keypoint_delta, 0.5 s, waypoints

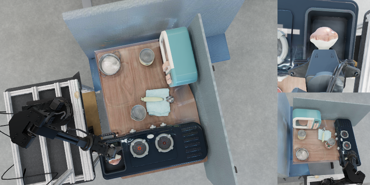R -111 915 -208, 9 96 -27, -96 2 -27, 12. Camera 964, 0 100 5, 100 0 0

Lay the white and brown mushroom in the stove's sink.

R497514496490501500503500504
